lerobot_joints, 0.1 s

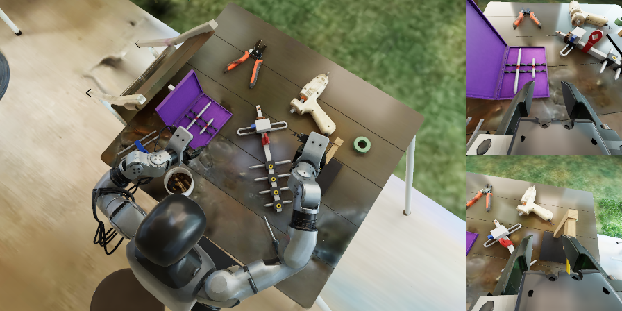R joints -101 -48 47 32 100 62 -28, 445 -111 185, 73 15 -67, 21 -98 1, 45. L joints -12 51 17 -39 -91 61 42, 290 188 75, 81 -12 -57, -10 -99 6, 44. Camera 51 -151 1237, 23 19 -96, 61 -79 -1
{"right_j1.pos": -101.1, "right_j2.pos": -48.4, "right_j3.pos": 47.4, "right_j4.pos": 31.9, "right_j5.pos": 99.5, "right_j6.pos": 62.3, "right_j7.pos": -27.7, "right_grip.pos": 55, "left_j1.pos": -12.1, "left_j2.pos": 50.5, "left_j3.pos": 17.1, "left_j4.pos": -39.1, "left_j5.pos": -91.1, "left_j6.pos": 60.8, "left_j7.pos": 42.3, "left_grip.pos": 53}

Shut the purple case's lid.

{"right_j1.pos": -99.6, "right_j2.pos": -48.8, "right_j3.pos": 40.7, "right_j4.pos": 36.1, "right_j5.pos": 96.0, "right_j6.pos": 63.9, "right_j7.pos": -30.7, "right_grip.pos": 56, "left_j1.pos": -1.7, "left_j2.pos": 48.7, "left_j3.pos": 27.3, "left_j4.pos": -43.2, "left_j5.pos": -84.7, "left_j6.pos": 58.1, "left_j7.pos": 37.9, "left_grip.pos": 54}
